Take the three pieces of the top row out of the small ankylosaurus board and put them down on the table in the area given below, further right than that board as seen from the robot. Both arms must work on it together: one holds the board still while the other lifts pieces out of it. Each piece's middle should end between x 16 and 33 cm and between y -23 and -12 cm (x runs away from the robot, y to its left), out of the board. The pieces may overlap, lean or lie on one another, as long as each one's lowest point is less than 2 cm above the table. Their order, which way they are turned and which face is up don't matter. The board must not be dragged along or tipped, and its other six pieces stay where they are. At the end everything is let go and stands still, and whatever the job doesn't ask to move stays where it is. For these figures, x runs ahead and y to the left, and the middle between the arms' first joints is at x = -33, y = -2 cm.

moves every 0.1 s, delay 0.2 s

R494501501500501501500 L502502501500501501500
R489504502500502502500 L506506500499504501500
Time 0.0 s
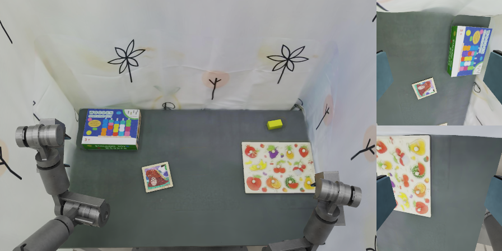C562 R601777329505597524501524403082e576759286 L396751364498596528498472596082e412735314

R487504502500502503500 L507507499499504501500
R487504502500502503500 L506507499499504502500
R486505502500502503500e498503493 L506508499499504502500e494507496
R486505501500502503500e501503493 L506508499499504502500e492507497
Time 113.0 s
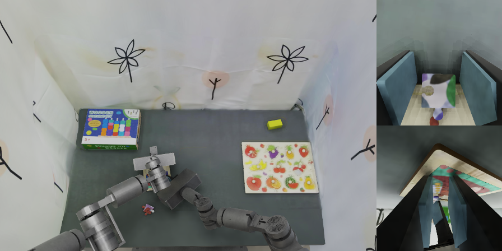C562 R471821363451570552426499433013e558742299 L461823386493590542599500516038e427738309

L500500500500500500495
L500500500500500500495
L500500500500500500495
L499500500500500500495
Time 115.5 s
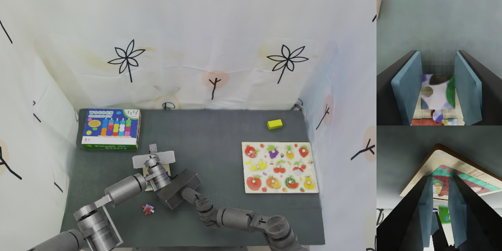C562 R471821363451570552426499433013e558742299 L461818386493590543599500516028e424740309

L494496494
L495497493500503500500
L495495490500504500500
L494495489500504500500
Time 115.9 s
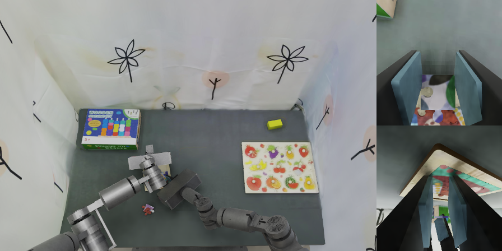C562 R471821363451570552426499433013e558742299 L458815384494590543599500513028e418744307

L496497492
L497498491500503500500
L497497488500504500500
L496498487500505500500e492513487
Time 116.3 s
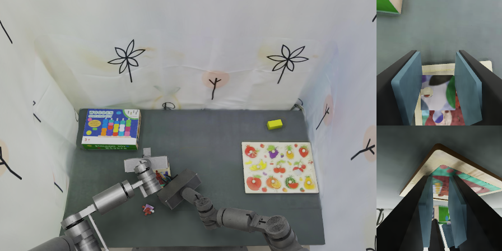C562 R471821363451570552426499433013e558742299 L456813380497590543600500508028e413748304

L496498487500505500500e493513486
L498499492
L498500492500503500500
L498499488500504500500
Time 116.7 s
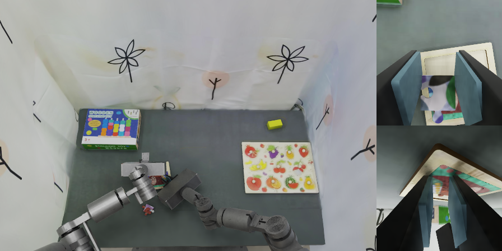C562 R471821363451570552426499433013e558742299 L455812374499590543600500502028e409753300

L497499486500505500500
L497498486500505500500
L498499486499505500500e498510485
L499500486500505500500e500511483
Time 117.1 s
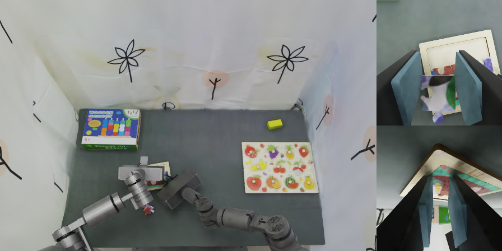C562 R471821363451570552426499433013e558742299 L454811370502590544600500495028e406755297

L500501485500505499500
L498501486500505500500
L498500487500505500500
L500501486499505500500e499508485
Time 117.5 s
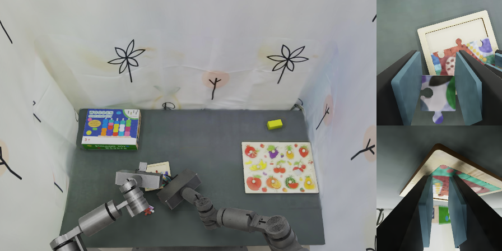C562 R471821363451570552426499433013e558742299 L454811364506590543599500488028e403759291

L500501486500505500500e502509483
L501501487500504499500
L500501487500505500500
L500502486500505500500
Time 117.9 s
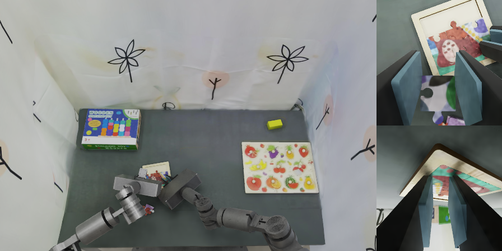C562 R471821363451570552426499433013e558742299 L454811358509590542598500480028e402762286

L500503486500505500500e501507484
L500502488500505500500e504507483
L501503487499504500500
L501504486499505500500
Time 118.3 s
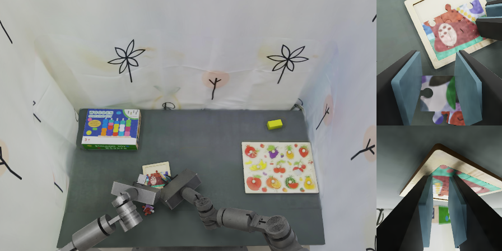C562 R471821363451570552426499433013e558742299 L453812353512590542596500472028e400764281

L502504486500505500500
L501503490500504500500e503505485
L502503491500504500500e506505484
L503504490500503499500
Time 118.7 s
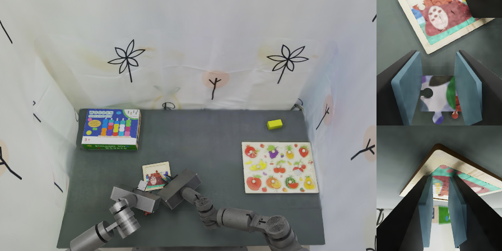C562 R471821363451570552426499433013e558742299 L454814347514590540594500466028e399766277

L502505490500503500500
L501504493500503500500
L502504494
L502505494500502500500e508503489
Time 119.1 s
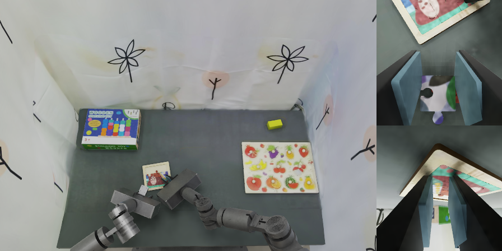C562 R471821363451570552426499433013e558742299 L455815344516590540592500462028e400767272

L503505495499503500500e509503488
L503504495
L502503496500501500500
L502504497
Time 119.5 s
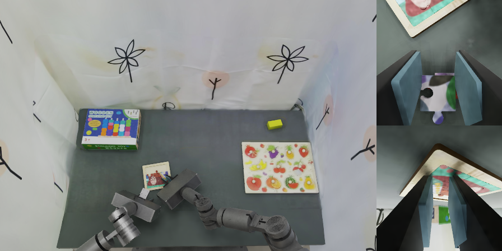C562 R471821363451570552426499433013e558742299 L456817341518590539591500458028e401768268

L502504498
L501503498
L501503498500501500500
L501503499
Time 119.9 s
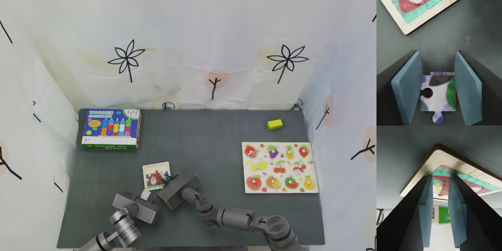C562 R471821363451570552426499433013e558742299 L457818340519590539590500457028e401769267

L502503499e506501495
L501503499e506501494
L501502499
L501502500
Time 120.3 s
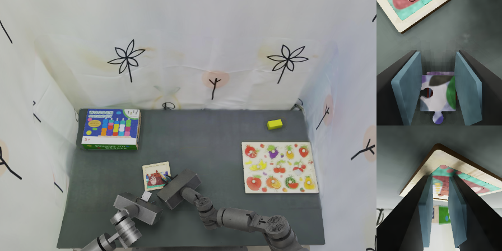C562 R471821363451570552426499433013e558742299 L457820340519590539590500456028e402769266

L501502500
L501502499
L501502500
L501502500500501500500
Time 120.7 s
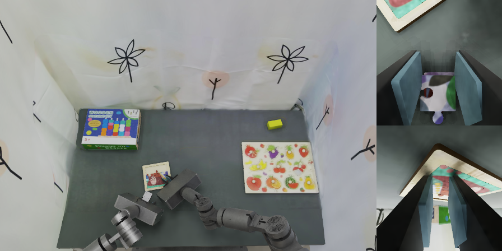C562 R471821363451570552426499433013e558742299 L458820340519590539590500456028e403769266

hold
L500501500
L500502500
hold
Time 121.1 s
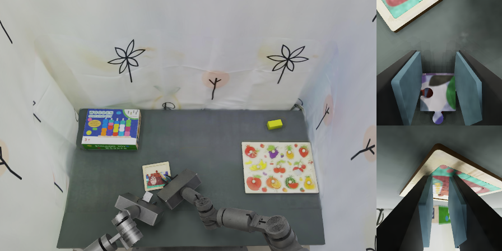C562 R471821363451570552426499433013e558742299 L458821340519590539590500456028e403769265

L500501500
L500502500
L500501500500500500514
L500500500500500500512
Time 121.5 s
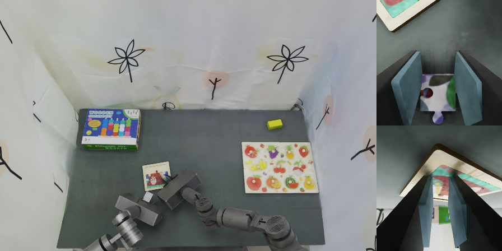C562 R471821363451570552426499433013e558742299 L458822340519590539590500455028e403769265

hold
hold
hold
hold
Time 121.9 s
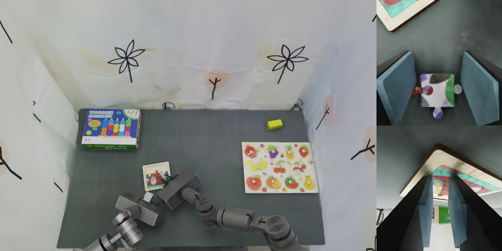C562 R471821363451570552426499433013e558742299 L459822340519590539590500455040e403769265

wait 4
R499499500 L500497500
R499498500 L500493500
R499497500 L499489501
R499496501 L499487501
R500497502 L500487502
R500498501 L500491502
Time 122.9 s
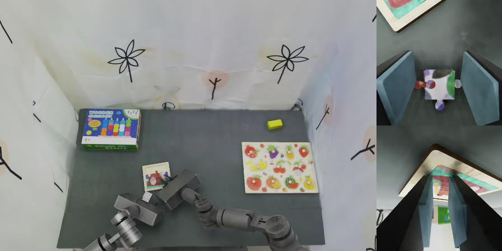C562 R471821363451570552426498433013e558742299 L458819339519590538590500456040e403769266

R500497500 L500491503
R500496500 L499488503
R500496500 L499486504
R500497500 L499487504
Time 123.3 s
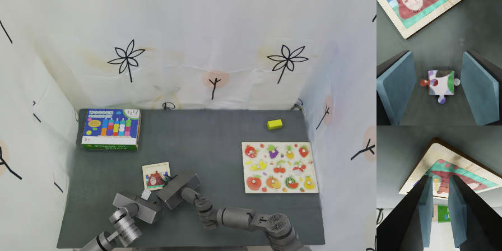C562 R471820363451570552426498433013e558742300 L457815340519590538590500456040e403769267

R500498501 L499490504
R499497499 L499490505
R498497496e502494507 L498488505
R498497496500498500500e502494508 L498487506
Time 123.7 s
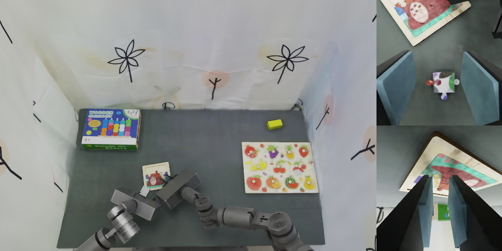C562 R471819363451570552426498433013e559741301 L457810342519590538590500456040e404768270

R499496497 L498487507
R498497497500499499500 L498489506
R497498494500497499507 L498489506
R496497492500496500507 L497489506
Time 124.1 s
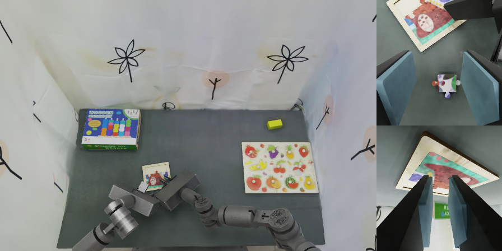C562 R470817361451571551427498432013e560740303 L456805344519590538590500456040e405767273

R495498491500496500500 L497488507
R495498491500496499500 L497488508
R497499494 L499492505
R497499493500498500510 L499493504
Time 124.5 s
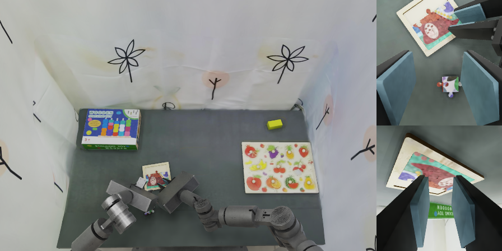C562 R468816357449571548431498428020e561739304 L455800346519590538590500456040e405766277

R495499489500496500510 L498492505e495496511
R494498488500495499500 L498491506e494495513
R494498489500496499500 L497492506
R494498489500496499509 L498496504
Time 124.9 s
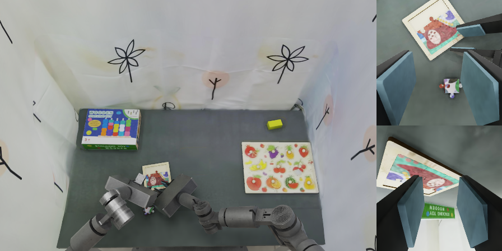C562 R466816353447572545434499425029e562738305 L454796348519590538590499456040e405764280

R494499488500495499509 L499499502
R493499488500495500500
R494499489500495500500
R495500489500496499509
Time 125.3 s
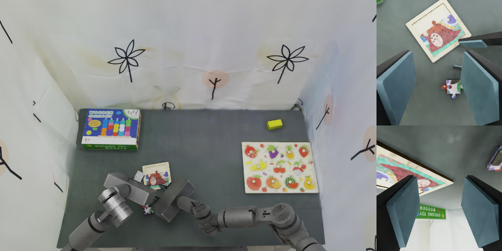C562 R464816348445572542439500421038e561737306 L454795350519590538590500456040e404764282

R495500490500496499509
R495499490500496499500
R496499492500497500500
R496499494500497500500e500504497
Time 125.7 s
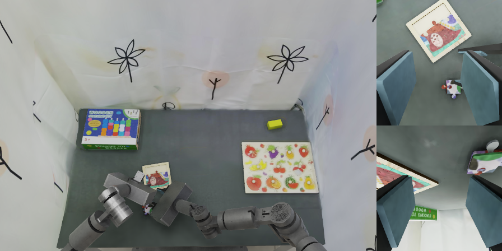C562 R462816344443573538445500417047e561737306 L454795350519590538590500456040e404764282

R497500494
R497500494500498500500
R497500494
R497500495500498500500
